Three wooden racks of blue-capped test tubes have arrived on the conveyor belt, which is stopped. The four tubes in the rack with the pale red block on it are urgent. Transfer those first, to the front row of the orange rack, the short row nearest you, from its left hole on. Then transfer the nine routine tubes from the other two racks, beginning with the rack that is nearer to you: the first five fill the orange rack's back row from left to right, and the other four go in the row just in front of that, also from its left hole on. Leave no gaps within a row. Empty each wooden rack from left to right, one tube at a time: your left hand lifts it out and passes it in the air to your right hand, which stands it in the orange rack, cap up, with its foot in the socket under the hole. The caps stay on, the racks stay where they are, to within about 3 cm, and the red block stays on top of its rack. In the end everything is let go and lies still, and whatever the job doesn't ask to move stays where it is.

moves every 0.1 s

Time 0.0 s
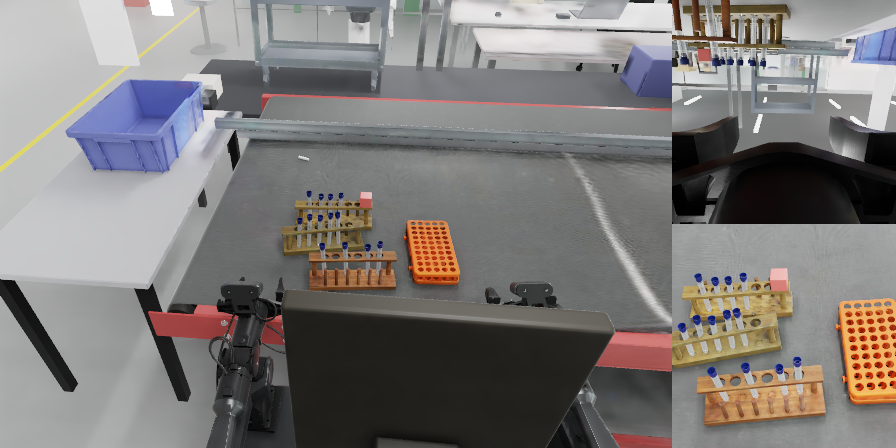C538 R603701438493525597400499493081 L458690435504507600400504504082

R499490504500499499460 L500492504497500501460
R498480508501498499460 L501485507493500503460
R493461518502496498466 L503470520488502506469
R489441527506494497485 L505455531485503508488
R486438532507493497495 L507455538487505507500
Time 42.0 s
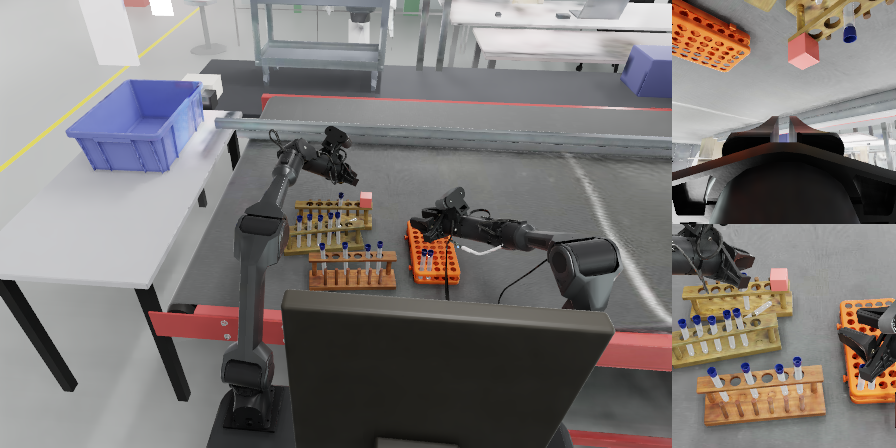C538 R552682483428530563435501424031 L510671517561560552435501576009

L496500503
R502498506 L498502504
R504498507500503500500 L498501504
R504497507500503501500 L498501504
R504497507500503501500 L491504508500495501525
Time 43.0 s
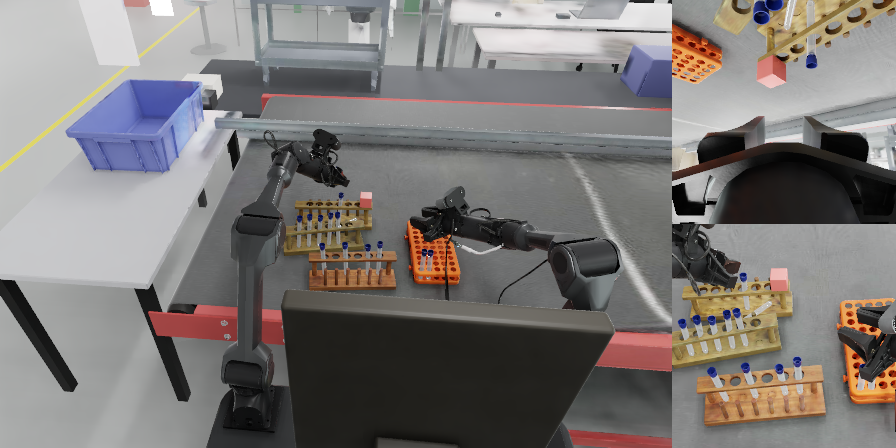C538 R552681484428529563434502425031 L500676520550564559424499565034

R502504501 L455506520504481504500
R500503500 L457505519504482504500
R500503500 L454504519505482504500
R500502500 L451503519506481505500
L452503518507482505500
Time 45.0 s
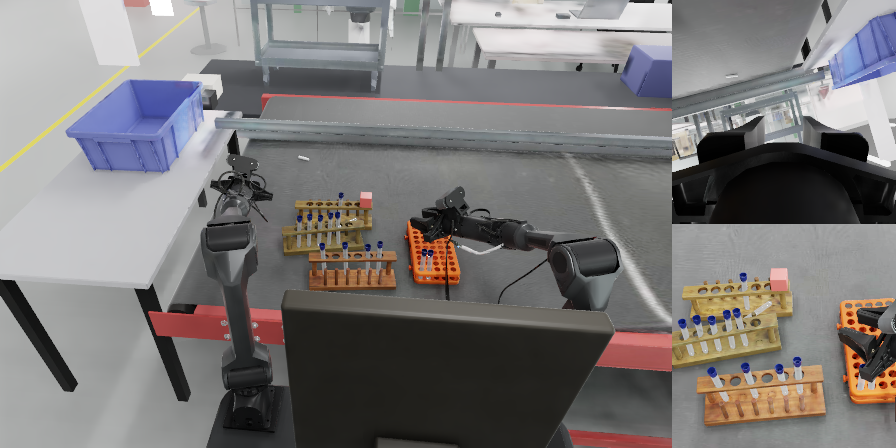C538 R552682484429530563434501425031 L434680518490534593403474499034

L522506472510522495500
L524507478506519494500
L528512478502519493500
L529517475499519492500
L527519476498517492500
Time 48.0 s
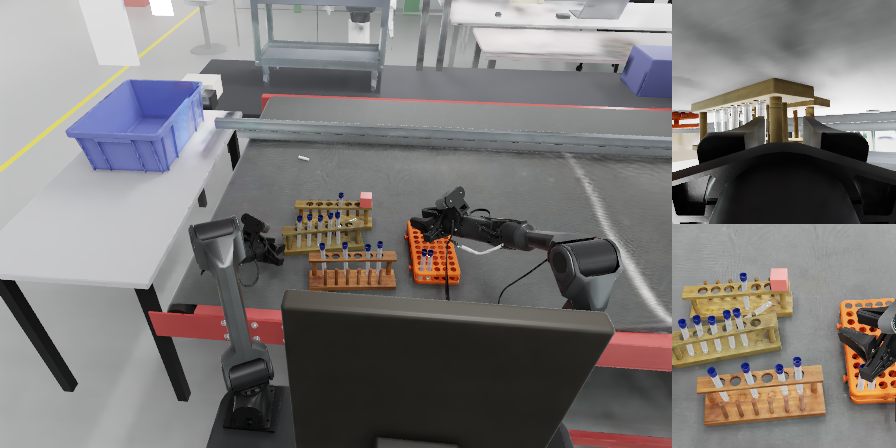C538 R552682484429530563434501425031 L458719500554542573421498561034

L507506499499503495500
L506504498500502496500
L505501498500502497500
L503500499
hold
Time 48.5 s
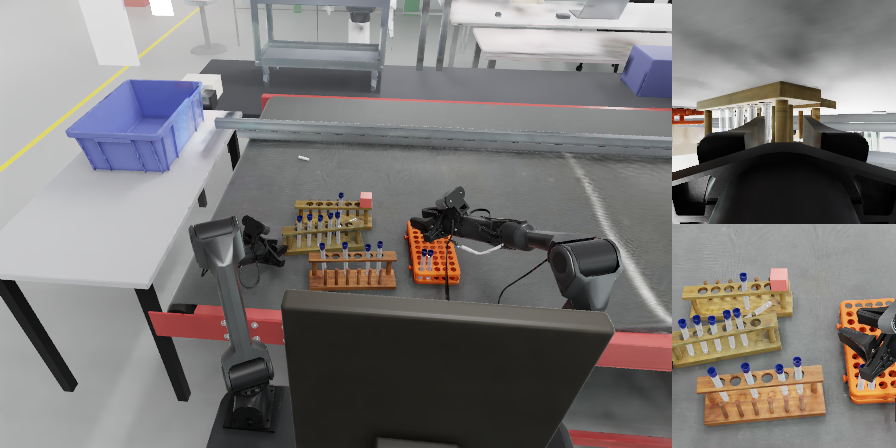C538 R552682484429530563434501425031 L459720499557540571422500562034

hold
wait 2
L502501502500500500494
L505501504500500500494
L504501504
L504500506
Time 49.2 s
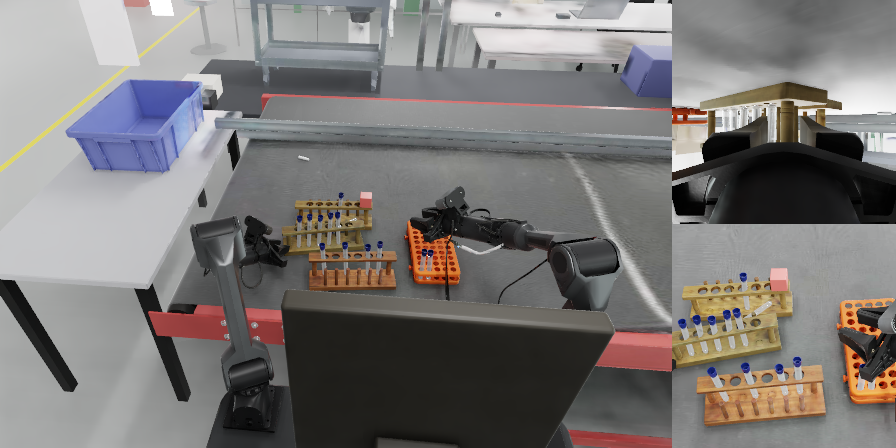C538 R552682484429530563434501425031 L461721500558540571423501563029

L503501507
L502501506500499501500
L501502507
L501502508
L500502507
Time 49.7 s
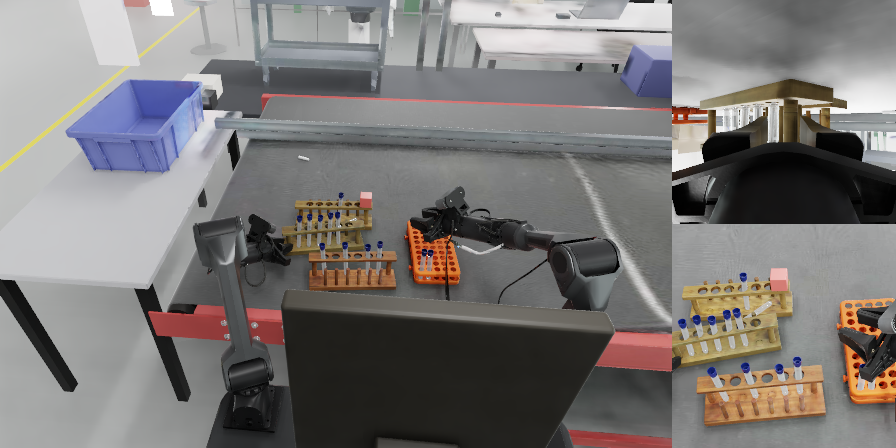C538 R552682484429530563434501425031 L464721502559539570423501564029

L500502507
L500501508
L500501508
L500501508
L501501508
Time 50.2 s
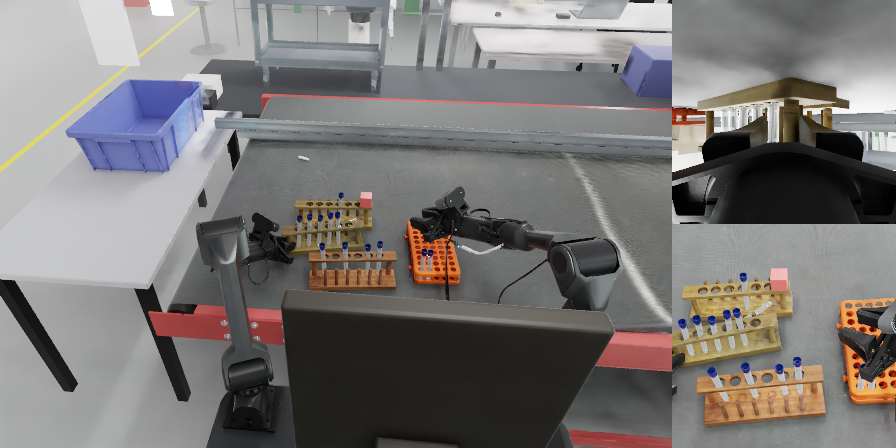C538 R552682484429530563434501425031 L466721504559540570424500565029

L500501507
L498500506
L496500504
L496500503
L496500503
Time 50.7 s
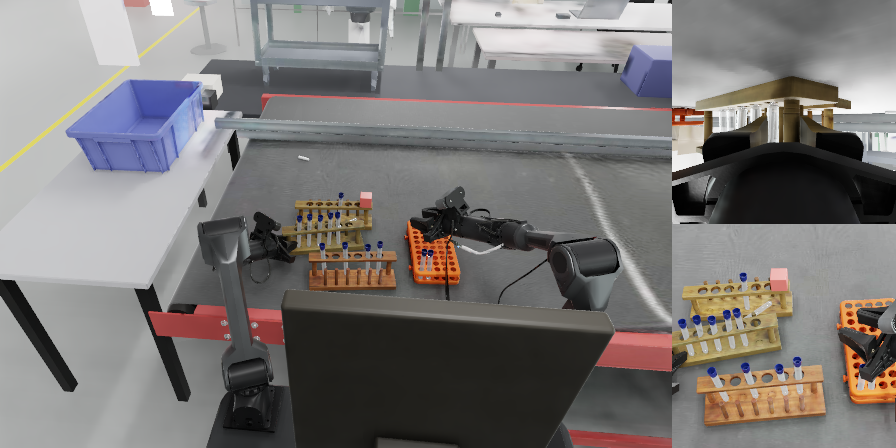C538 R552682484429530563434501425031 L467722505559540570423501564029

L496500503
L496500502
L498499501
L499499501
hold
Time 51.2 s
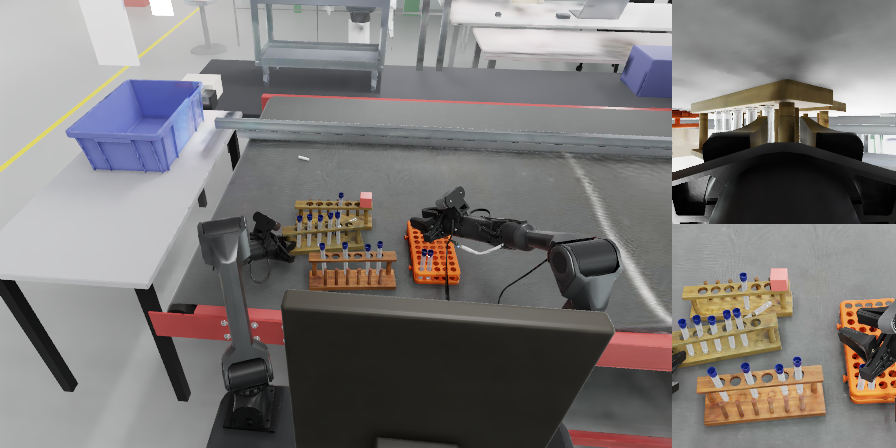C538 R552682484429530563434501425031 L466722505558541571422500563029

hold
hold
L500499500500501500479
L500499500500501500478
L500499500500501500491
L500500499500500500494
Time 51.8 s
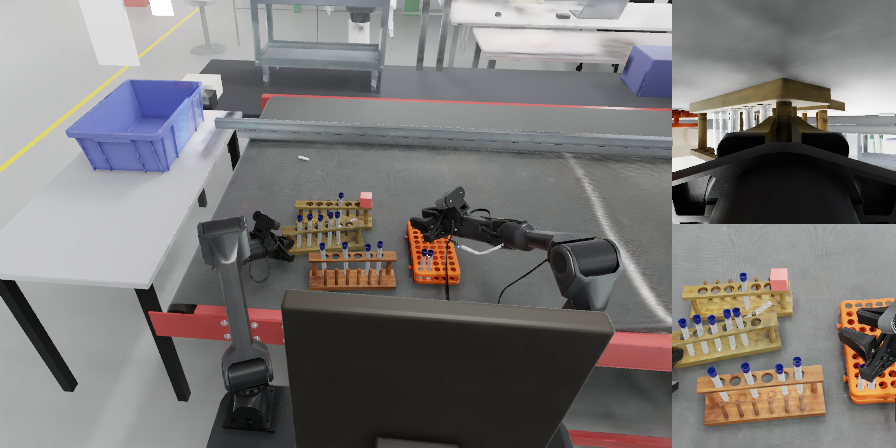C538 R552682484429530563434501425031 L465722506557541571422500563014

L500500499500500500494
L500500499500501500494
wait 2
L500500497
L500500495
L500500494
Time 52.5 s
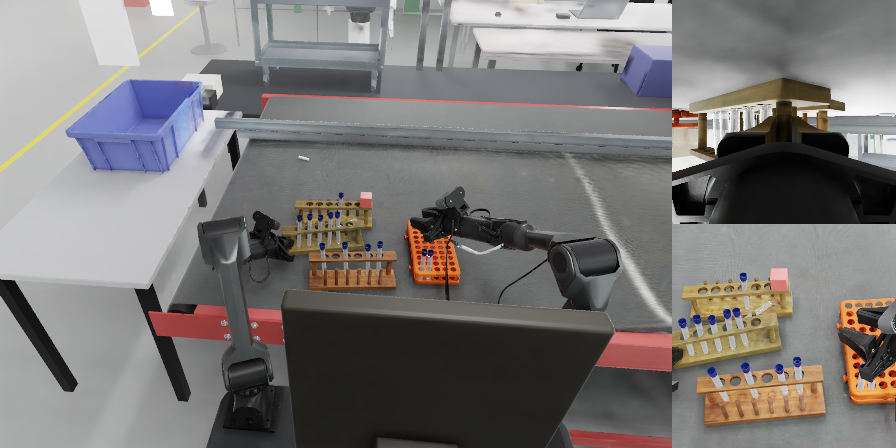C538 R552682484429530563434501425031 L465722506558541571422500563014

L501500492
L501500491
L501499491
L501499491
L502499491
